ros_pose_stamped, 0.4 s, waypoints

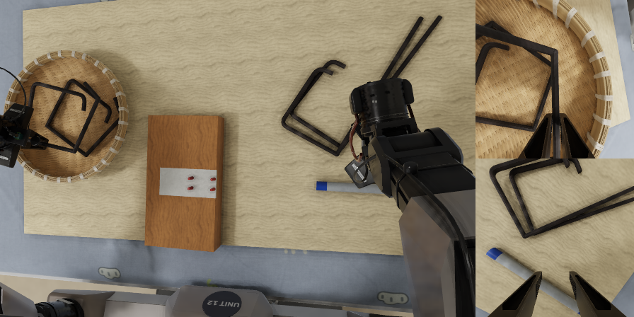R 292 -312 92, -2 -9 -100, 56 -83 6, 34. L 337 361 101, -17 4 -98, -95 25 18, 8. Camera 297 -206 736, 0 22 -98, -2 -97 -22
right_pose: {position: {x: 0.2919, y: -0.3117, z: 0.0925}, orientation: {x: 0.956, y: 0.290, z: -0.023, w: 0.040}}
right_gripper: {position: 0.0336}
left_pose: {position: {x: 0.3373, y: 0.3606, z: 0.1012}, orientation: {x: 0.608, y: -0.789, z: -0.070, w: 0.056}}
left_gripper: {position: 0.0083}

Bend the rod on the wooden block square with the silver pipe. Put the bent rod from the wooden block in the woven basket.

right_pose: {position: {x: 0.3330, y: -0.2988, z: 0.0853}, orientation: {x: 0.997, y: 0.010, z: -0.053, w: 0.062}}
right_gripper: {position: 0.0316}
left_pose: {position: {x: 0.3382, y: 0.3607, z: 0.1020}, orientation: {x: 0.609, y: -0.789, z: -0.069, w: 0.055}}
left_gripper: {position: 0.0000}
